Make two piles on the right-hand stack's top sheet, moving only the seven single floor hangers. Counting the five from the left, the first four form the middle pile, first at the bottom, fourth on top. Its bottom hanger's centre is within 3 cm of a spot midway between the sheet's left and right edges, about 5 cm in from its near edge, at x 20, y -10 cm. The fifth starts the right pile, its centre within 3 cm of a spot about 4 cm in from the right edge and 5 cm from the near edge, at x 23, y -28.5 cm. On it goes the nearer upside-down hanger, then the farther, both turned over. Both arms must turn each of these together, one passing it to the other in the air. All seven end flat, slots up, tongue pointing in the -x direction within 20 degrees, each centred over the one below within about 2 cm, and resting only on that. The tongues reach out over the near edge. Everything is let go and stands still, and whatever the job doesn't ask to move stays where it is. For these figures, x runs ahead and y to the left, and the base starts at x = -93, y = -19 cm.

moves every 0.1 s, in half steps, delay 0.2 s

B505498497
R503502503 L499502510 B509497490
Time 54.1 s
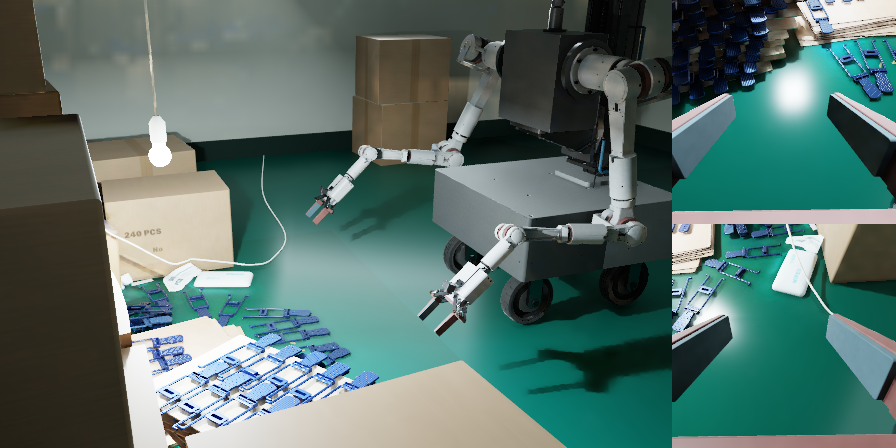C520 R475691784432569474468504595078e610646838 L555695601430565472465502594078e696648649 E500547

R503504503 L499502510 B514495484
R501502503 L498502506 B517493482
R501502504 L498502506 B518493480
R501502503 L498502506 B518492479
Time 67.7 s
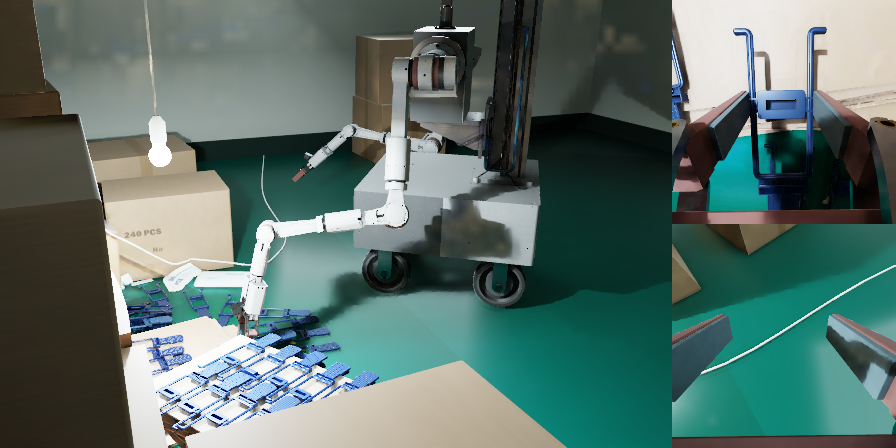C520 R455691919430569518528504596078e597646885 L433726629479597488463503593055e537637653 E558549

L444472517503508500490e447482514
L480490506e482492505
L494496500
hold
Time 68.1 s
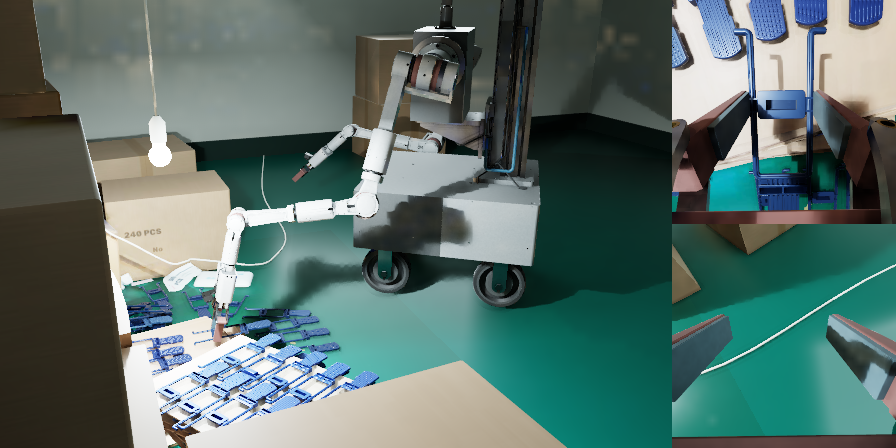C520 R455691919430569518528504596078e597646885 L417719634479597493472500596055e520633658 E558549

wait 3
L496512496
L491522495
L493522493
L494516495
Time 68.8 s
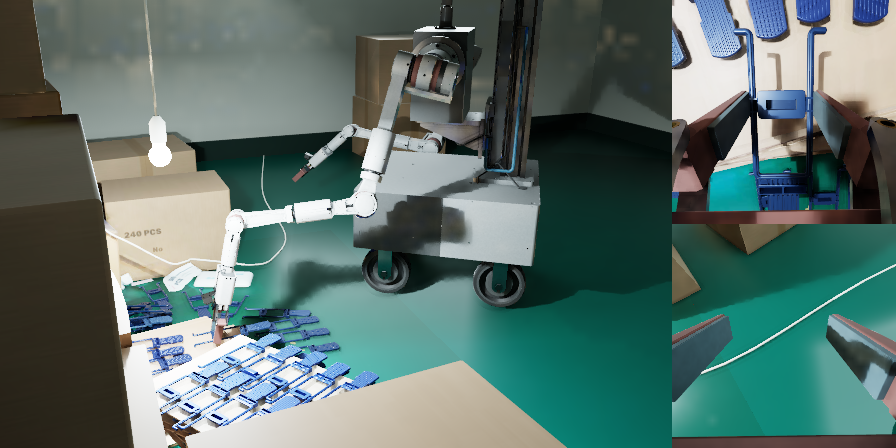C520 R455691919430569518528504596078e597646885 L417721634480598493472501596055e519632658 E558549

L496512496
L496510496
L497510497
L497508497
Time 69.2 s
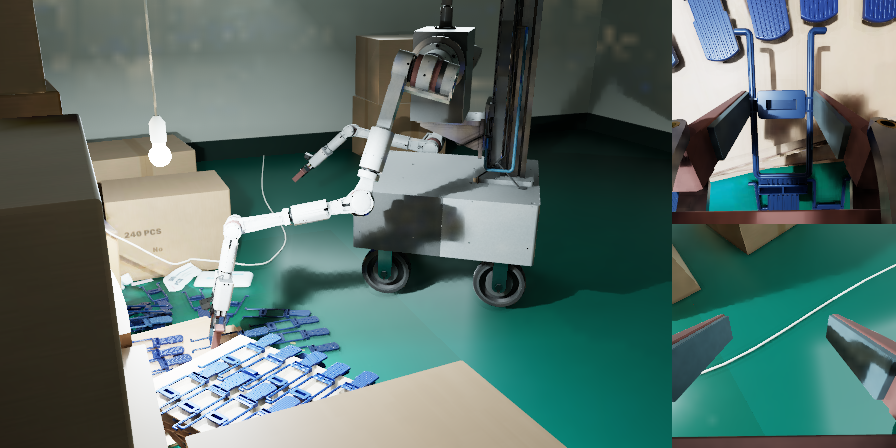C520 R455691919430569518528504596078e597646885 L416725633480598493472501596055e516631658 E558549

L497508497
L497508497
L497506497
hold
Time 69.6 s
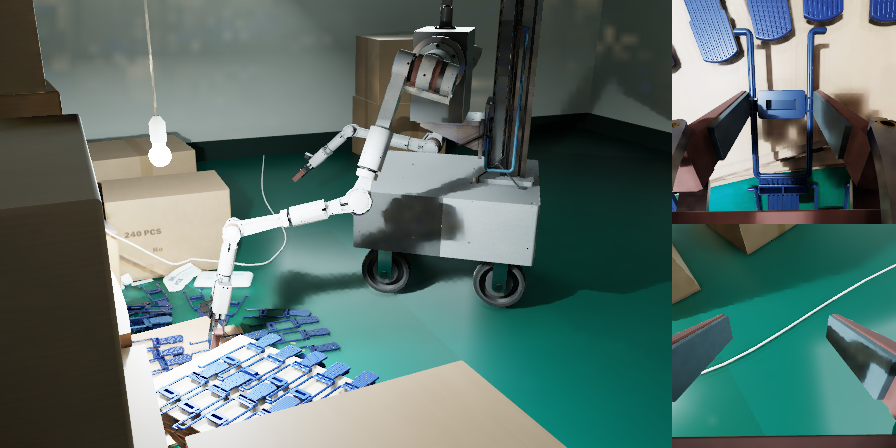C520 R455691919430569518528504596078e597646885 L415727632480598494472501596055e515630658 E558549

hold
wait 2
L493508493500500503490
L487514488
L491514489
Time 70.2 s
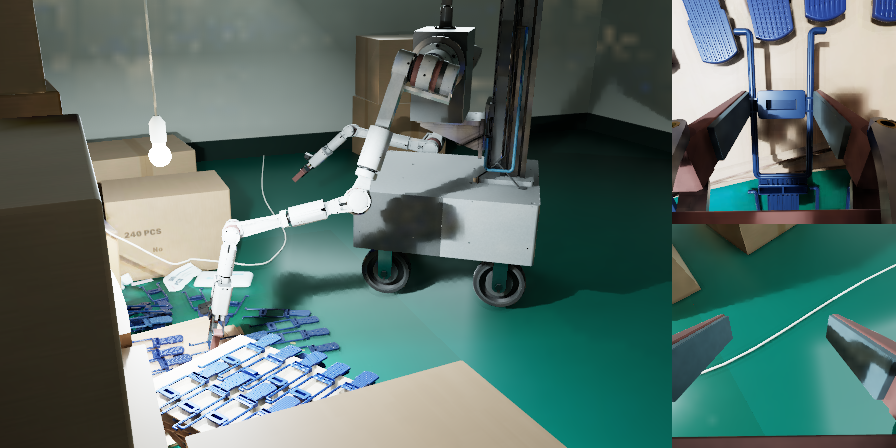C520 R455691919430569518528504596078e597646885 L414728632479598494472500596055e514630658 E558549

L495512493
L498512496
L499512499
L496506499
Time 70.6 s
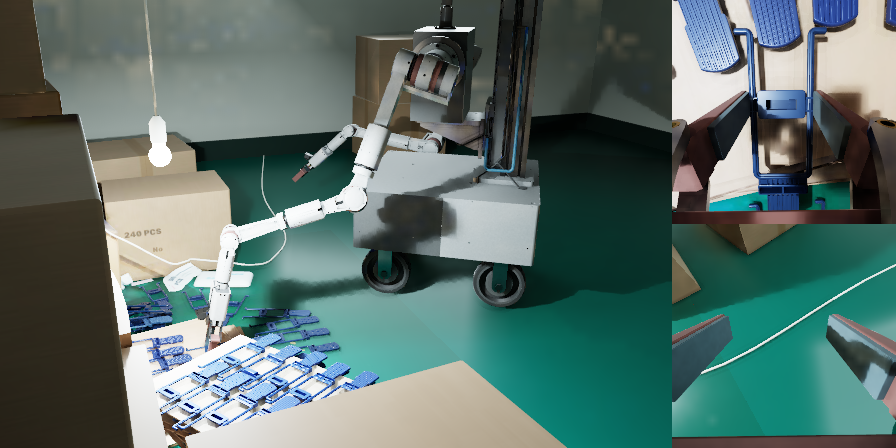C520 R455691919430569518528504596078e597646885 L413731630478597494472500596055e512628658 E558549

L493502496
L490502496
L489500498
L490500499497500506490
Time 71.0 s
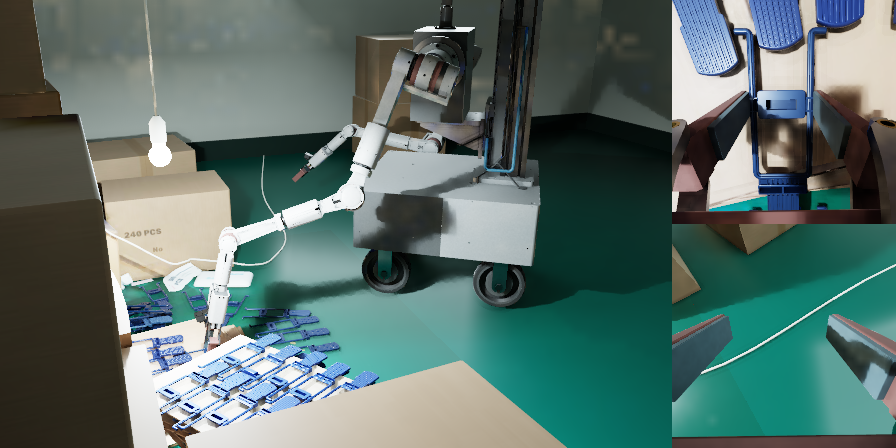C520 R455691919430569518528504596078e597646885 L412732629478597494472500596055e510627658 E558549

L493500499496500513490
L500502497499500507514
L504504501500500500514
L501500499500500500512
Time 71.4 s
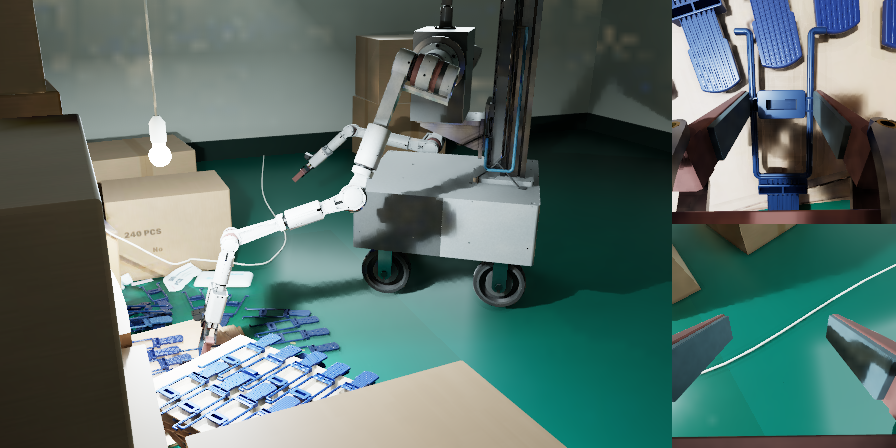C520 R455691919430569518528504596078e597646885 L409732629473596492473501596056e511628658 E558549

hold
L500496500
L499492501
L500468500500500500509
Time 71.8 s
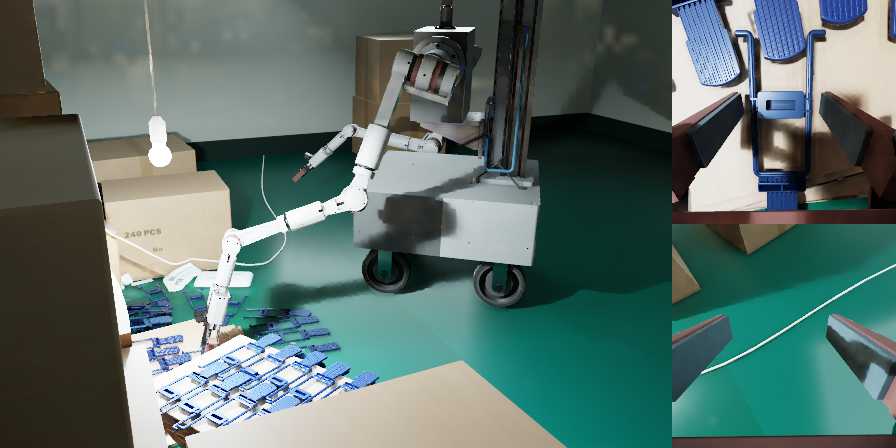C520 R455691919430569518528504596078e597646885 L410732629473596492473500596067e513629658 E558549

L500446500500500500509
L499466499499500501507
L499494499
hold
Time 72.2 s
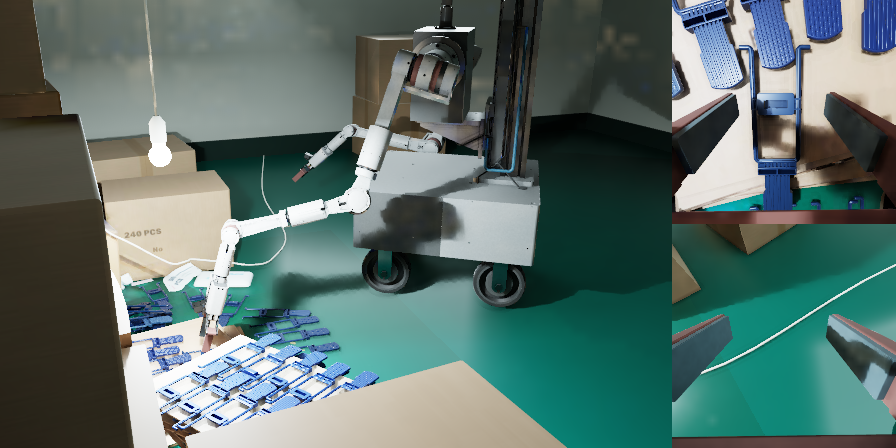C520 R455691919430569518528504596078e597646885 L409725630473596492473500596075e514630658 E558549

hold
hold
L507500493e508502494
L525504479494496500500e532510480
L550508467489494503500e562518465
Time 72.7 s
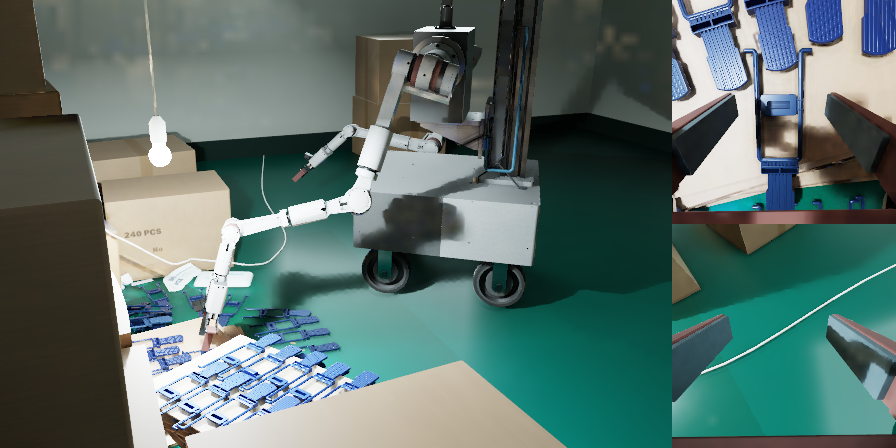C520 R455691919430569518528504596078e597646885 L409725629473596492473500596075e516630656 E558549

L575512466486494503500e594520448
L595514479487494502500e611514438
L616514498489496503500e627504429
L633514524494498503500e637490425
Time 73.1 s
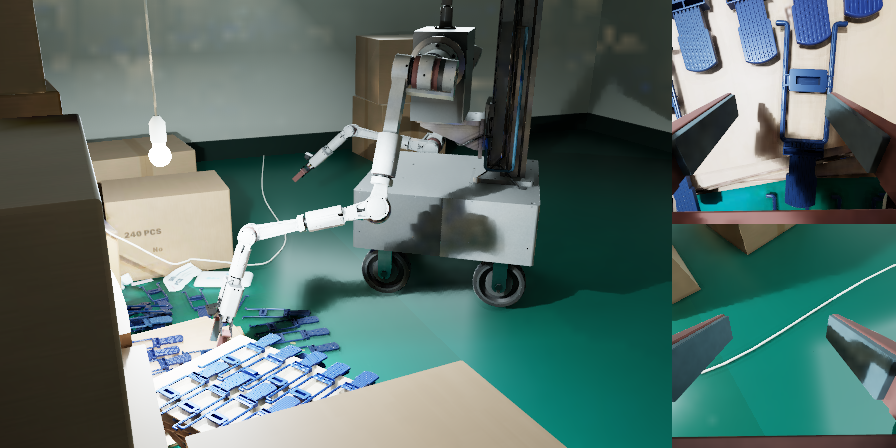C520 R455691919430569518528504596078e597646885 L421725623471594484467506594075e530633649 E558549

L647516550500502500500e634476427
L653514570506502497500e623464431
L651510578511500497500e605456441
L638504575513500495500e587456449
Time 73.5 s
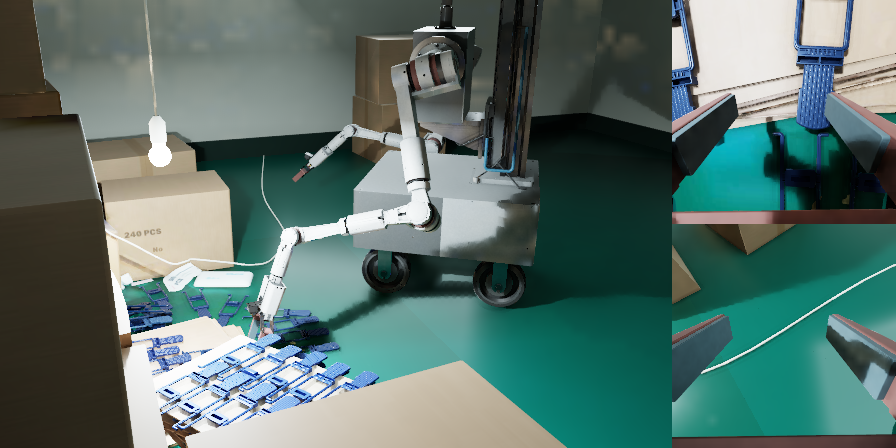C520 R455691919430569518528504596078e597646885 L443727629469593480465508593075e554631636 E558549

L615502561511502494500e563462463
L568500538507502495500e536476479
L528500514e512490492
L506500503
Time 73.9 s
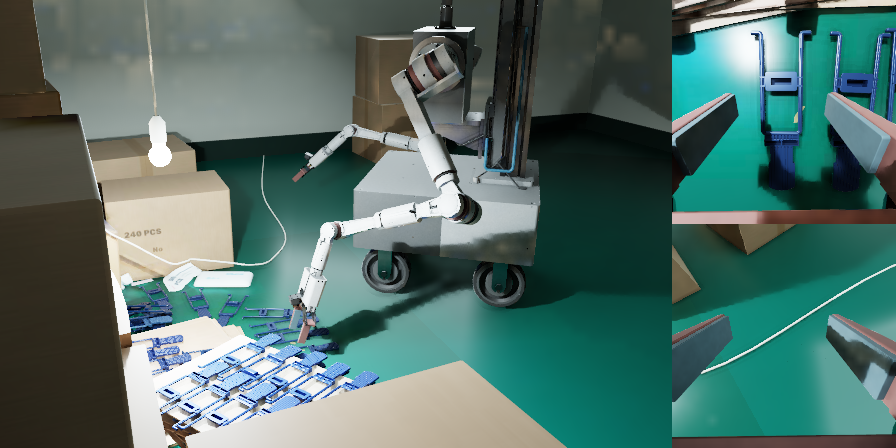C520 R455691919430569518528504596078e597646885 L473728646472595489465500594075e573622625 E558549

hold
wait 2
L498520496e498508509
L495558493e491520522
L497566494e488522522
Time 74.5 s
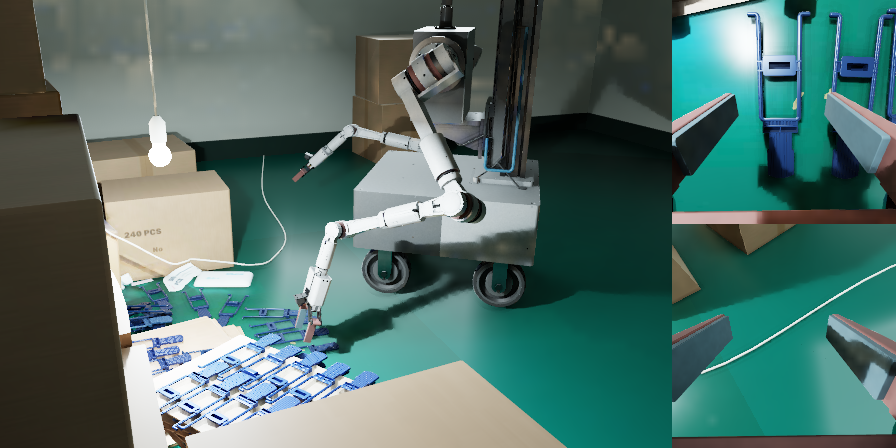C520 R455691919430569518528504596078e597646885 L475729646472596490466500594075e574622624 E558549

L500530497e493510510
L501506499
hold
hold
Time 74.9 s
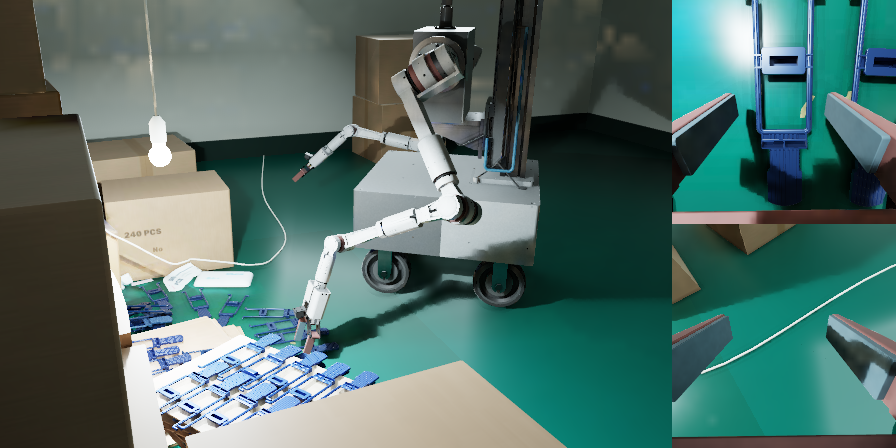C520 R455691919430569518528504596078e597646885 L475738645472596490466500594075e573624627 E558549

hold
L499510501
L502522504
L500518503
L501510501
L500504500500500500468
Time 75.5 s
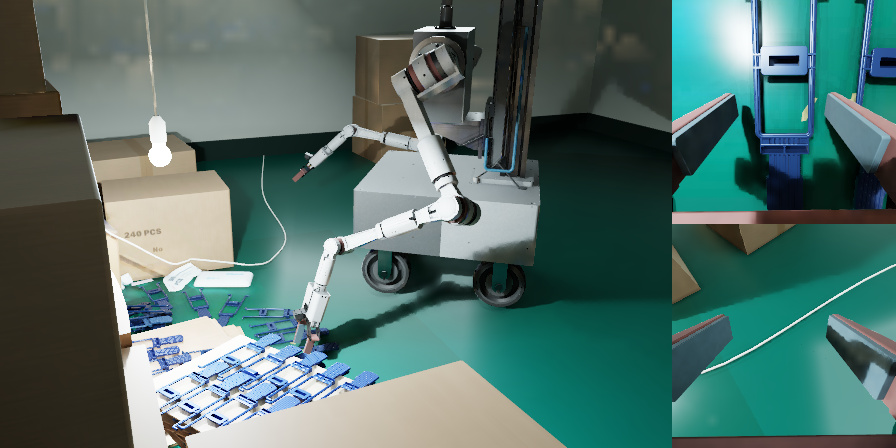C520 R455691919430569518528504596078e597646885 L474740645472595489465500594075e572625628 E558549

L500502500500500500468
L500500500500500500476
L500500500500500500490
L500500500500500500490
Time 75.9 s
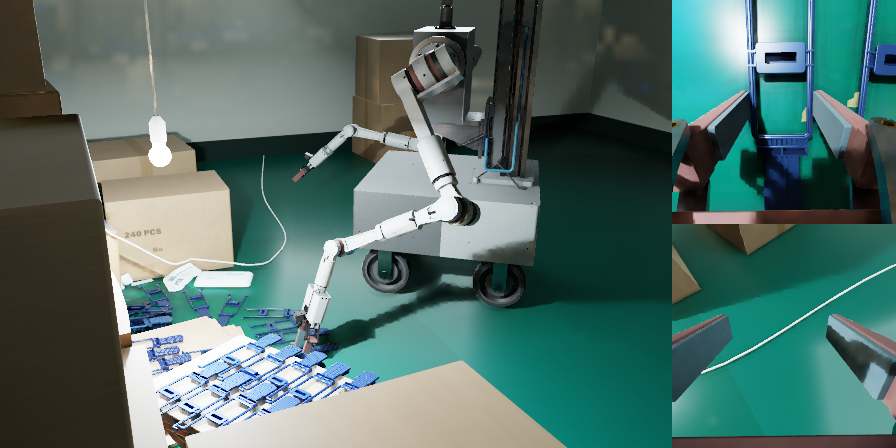C520 R455691919430569518528504596078e597646885 L474741645472595489465500594055e572626628 E558549

L500500500500500500490
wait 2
L500496500
L500492500
L500466500
L500440500
L499432499
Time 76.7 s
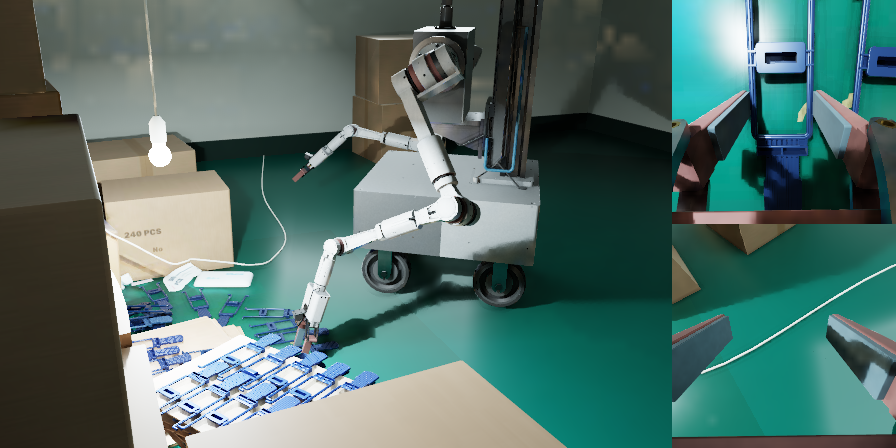C520 R455691919430569518528504596078e597646885 L474739646472595490465500594055e572625628 E558549

L500434500
L500460500
L500492500
hold
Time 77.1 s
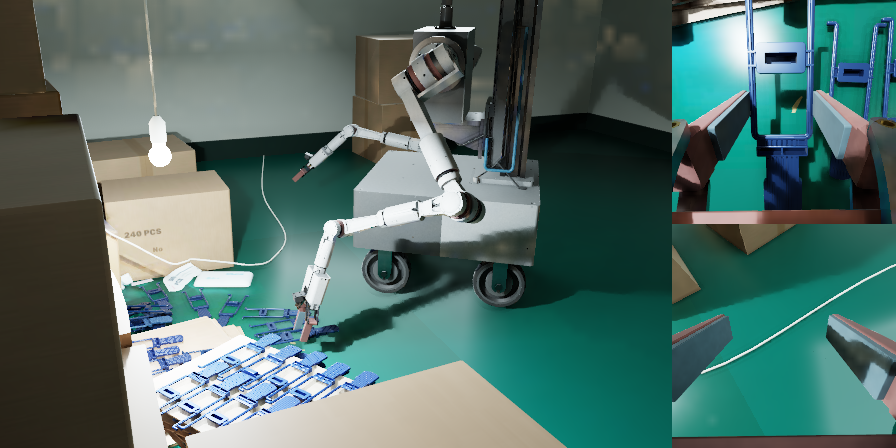C520 R455691919430569518528504596078e597646885 L474727647472595490466500594055e574621623 E558549

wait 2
L488500492499500501490e495506506
L455498472494500503490e479518516
L414494451490502505490e453534530
L381488440490502505490e433544547
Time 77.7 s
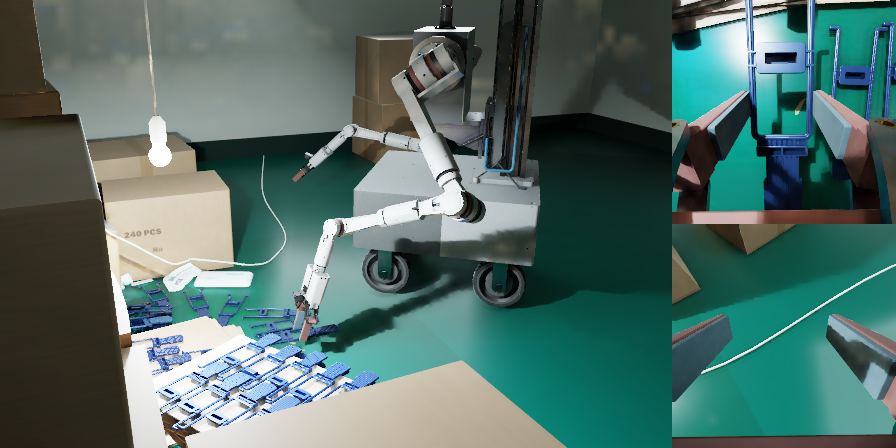C520 R455691919430569518528504596078e597646885 L472726644472595488466501594055e572622624 E558549

L366484436492500503490e413548559
L366482445494500503490e399544565
L367478462500502500490e390536573
L382482481506504497490e387526573
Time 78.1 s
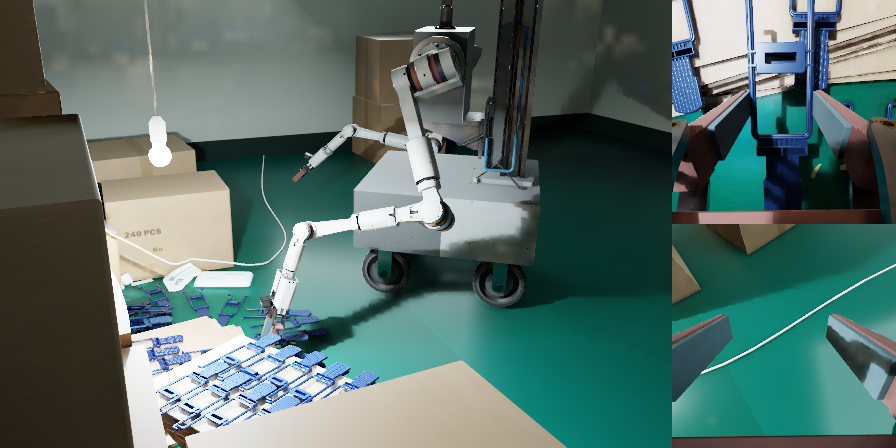C520 R455691919430569518528504596078e597646885 L449724631470594482468508594055e558630634 E558549

L395482504510504498490e395514567
L414486519511506500490e409504558
L435486527511506500490e431498545
L460490520508502500490e456496527
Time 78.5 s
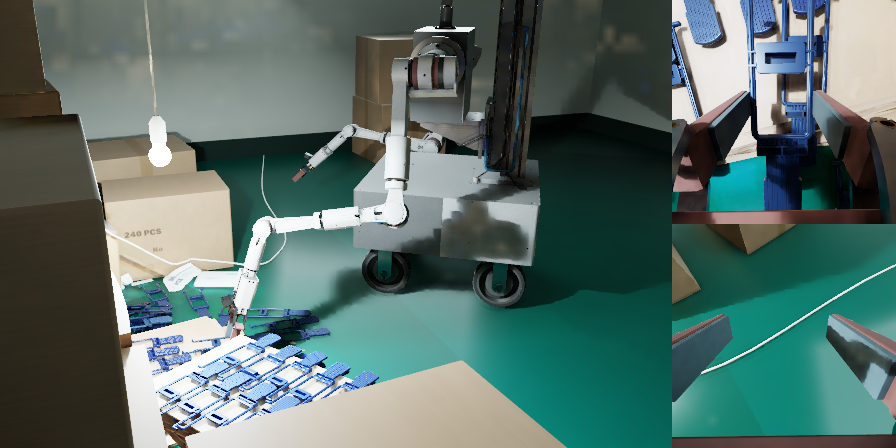C520 R455691919430569518528504596078e597646885 L426721628471595487472505596055e537635647 E558549

L483494509e484498512
L496498502
hold
hold
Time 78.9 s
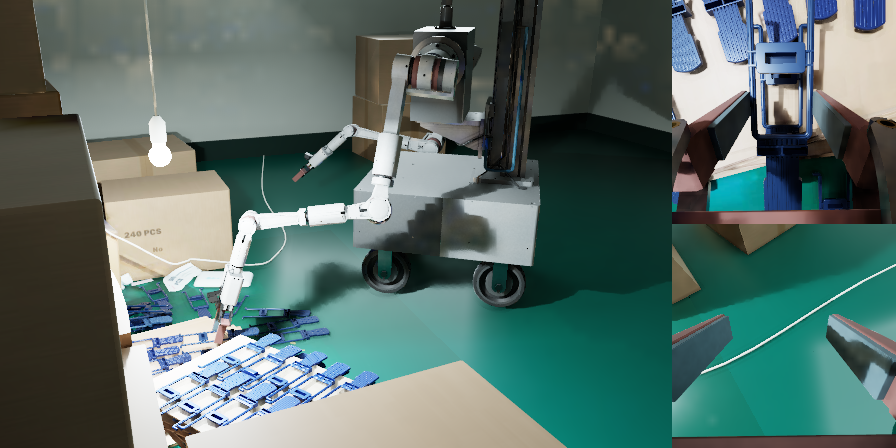C520 R455691919430569518528504596078e597646885 L419719631471595492474500596055e528635653 E558549

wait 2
L506528503
L510550507
L510538507
L504520504
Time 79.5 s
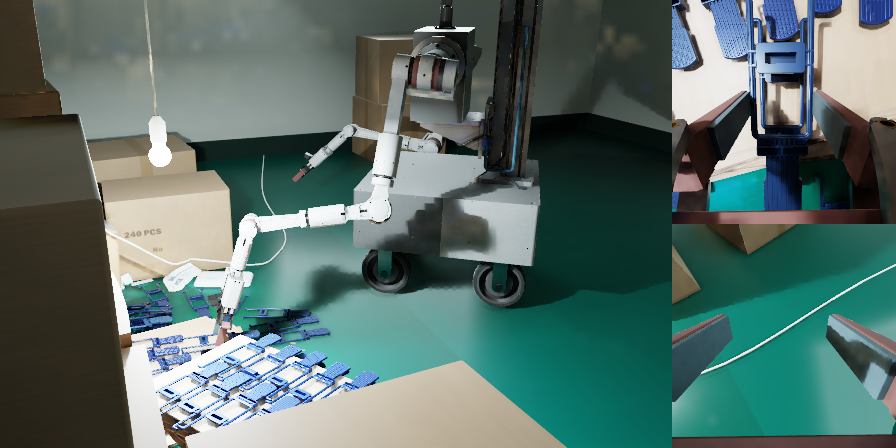C520 R455691919430569518528504596078e597646885 L419721631471595492473500596055e528635654 E558549

L500518500
L500516500
L500512500
L500508500
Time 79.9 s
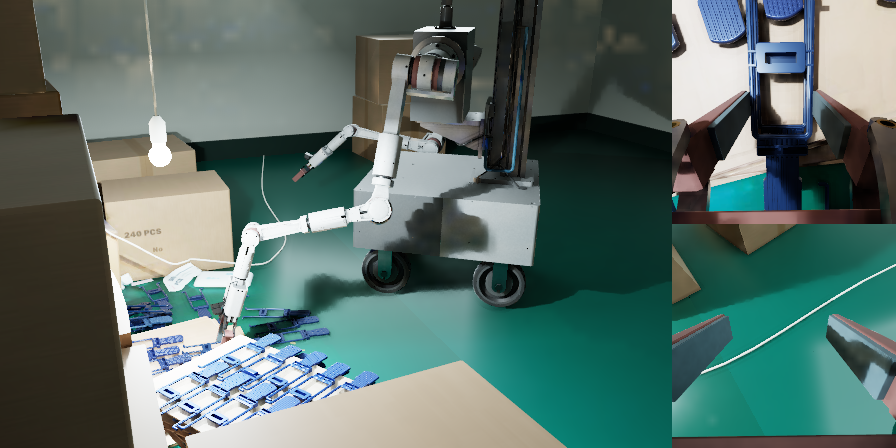C520 R455691919430569518528504596078e597646885 L420728631472596492473500596055e528635655 E558549

L500504500
L500502500500500500515
L500500500500500500515
L500500500500500500511
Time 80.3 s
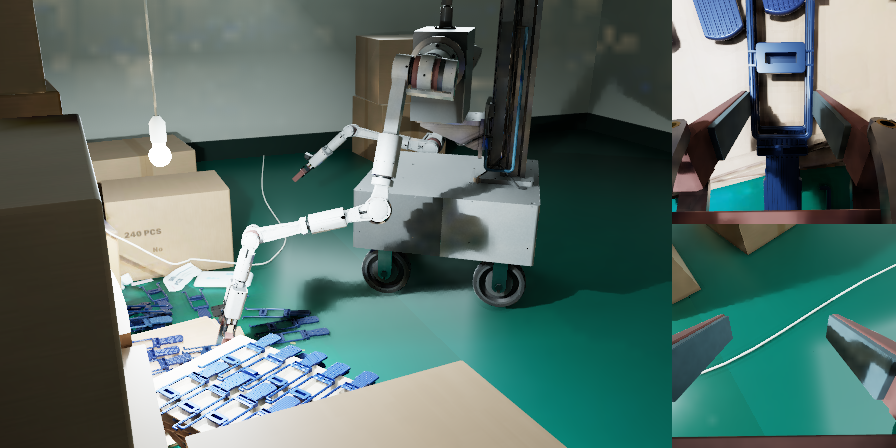C520 R455691919430569518528504596078e597646885 L420730631472596492473500596055e528635655 E558549

hold
L500496500
L500492500
L500468500500500500509
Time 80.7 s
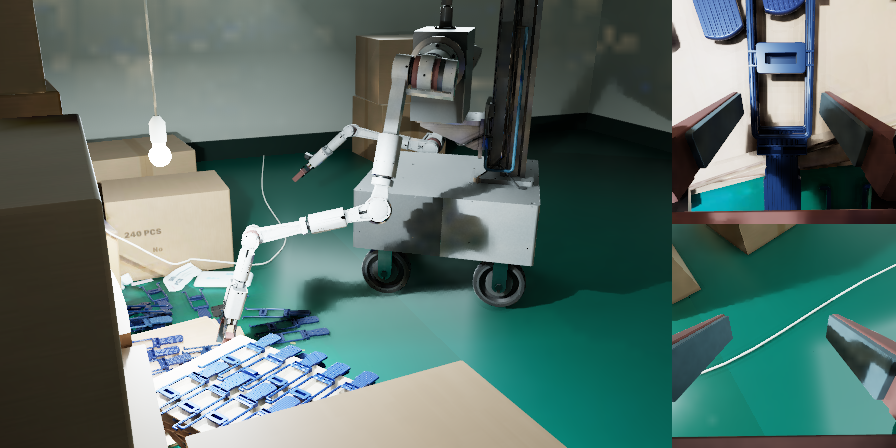C520 R455691919430569518528504596078e597646885 L420730631472596492473500596068e528635655 E558549

L500446500500500500509
L500466500500500500507
L499492499
hold
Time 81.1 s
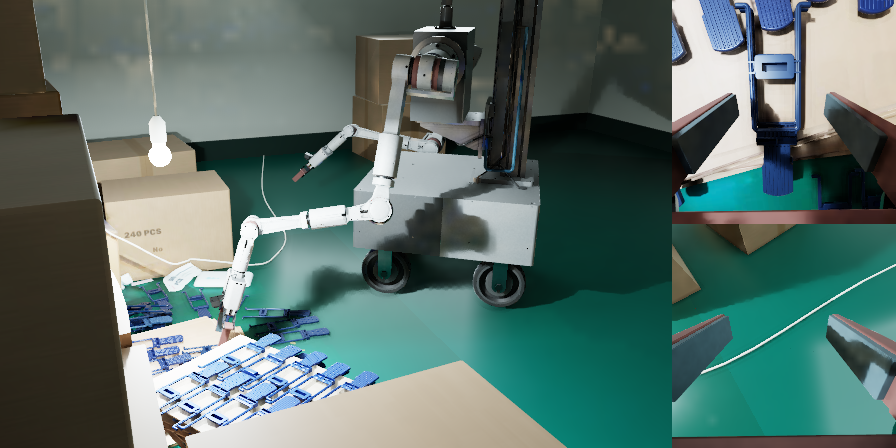C520 R455691919430569518528504596078e597646885 L420723633471595492474500597075e529636655 E558549

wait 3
L506502503e510502498
L522504506494498500500e527506492
L540508515492498500500e549510482
L561514531492500500500e567510474
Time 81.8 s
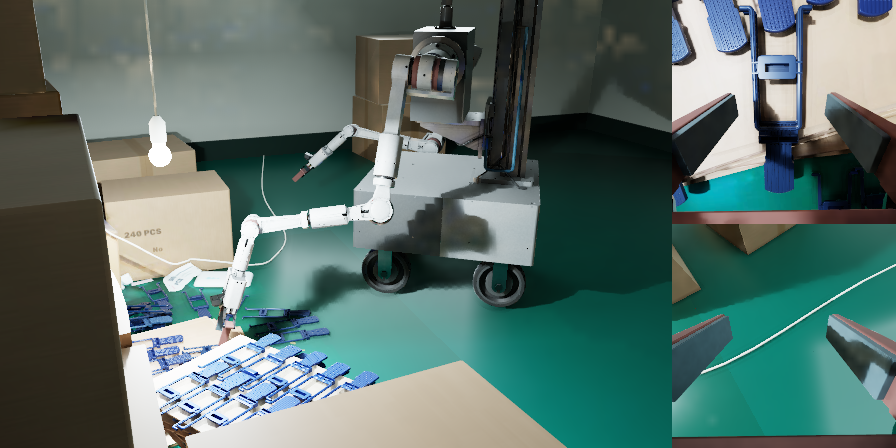C520 R455691919430569518528504596078e597646885 L421722633471595491473501596075e531636654 E558549

L581518547492500500500e581508468
L601520568e592502465
L610518582499500499500e592496465
L620518591501498499500e592492465
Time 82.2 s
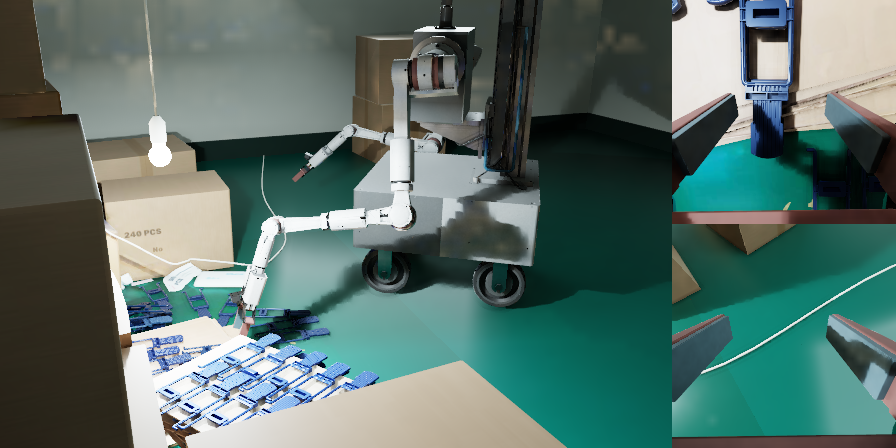C520 R455691919430569518528504596078e597646885 L434724641470594485471506595075e545637649 E558549

L617514591507498498500e585488469
L613508584510500498500e575484471
L591502567508498500500e558486478
L554502536e532492489
